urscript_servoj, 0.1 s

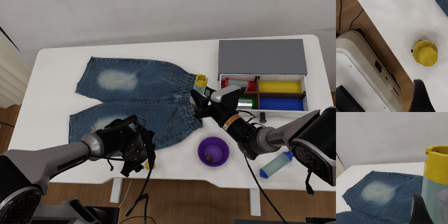R joints 42 121 -44 4 -68 22, 374 20 187, 77 63 -12, 54 -73 -41, 35. L joints -35 89 -34 4 39 -98, 184 190 109, 0 -1 -100, 87 -50 0, 40. Camera 1 1 856, 41 15 -90, 5 -99 -14
servoj([0.7328, 2.1167, -0.7664, 0.0617, -1.1874, 0.3874]) # right
rq_move(166) # right
servoj([-0.6079, 1.5473, -0.6003, 0.0768, 0.6784, -1.7123]) # left
rq_move(153) # left

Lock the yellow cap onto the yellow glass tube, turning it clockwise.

rq_move(255) # right
servoj([-0.5981, 1.6314, -0.5612, 0.0900, 0.5547, -1.7193]) # left
rq_move(151) # left
